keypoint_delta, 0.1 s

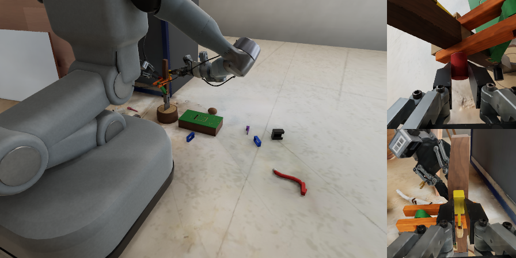R -124 443 1230, -85 22 47, 48 0 88, 12. L -191 492 1265, 83 55 8, -39 67 -64, 18. Camera 755, 0 56 83, 100 0 0

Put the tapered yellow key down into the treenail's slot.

R499504501506500509494500489 L500500500507488512493512489
